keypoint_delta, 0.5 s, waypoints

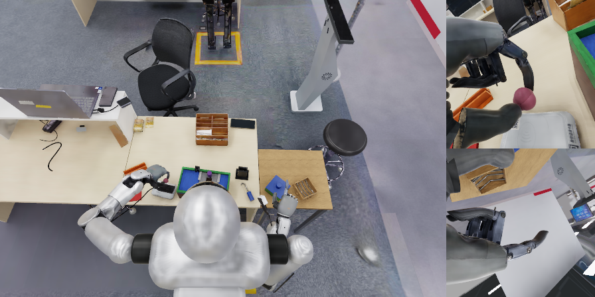R 298 1232 446, 2 52 85, 43 -78 46, 97, tips 54 88 122, 46 202 105, 15 109 55, -1 115 59, -24 114 57. L -308 1298 519, 7 100 -4, -52 0 -85, 25, tips 40 -122 88, 44 -145 128, 17 -105 64, 1 -110 63, -23 -110 63. Camera 1402, 0 88 48, 100 0 0

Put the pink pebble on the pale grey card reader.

L457537488504498512477501470t500500500i500500500
